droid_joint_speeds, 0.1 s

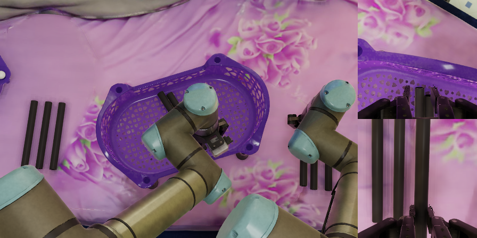R joints 61 -74 117 -133 -90 -29, 505 -359 67, 0 1 -100, 0 100 1, 20. L joints 45 -72 112 -129 -100 -80, 430 -80 84, -14 -10 -99, -58 81 0, 34. Camera 150 -24 1433, 25 2 -97, 7 -100 0

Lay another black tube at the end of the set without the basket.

[-0.01, 0.02, 0.02, -0.03, 0.00, 0.00, 1.00, 0.00, 0.02, 0.02, -0.03, 0.00, 0.00, 0.61]
